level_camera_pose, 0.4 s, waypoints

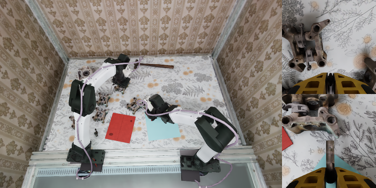R 25 893 423, -42 80 43, 72 0 70, 9. L -131 846 581, 8 98 15, 87 1 -50, 6. Camera 946, -2 85 52, 100 3 0
R506723356458580543572500570009 L467712395508598515587501450006

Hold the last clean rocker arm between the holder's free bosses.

R505724356458580543572500570000 L467712395508598515587501450000
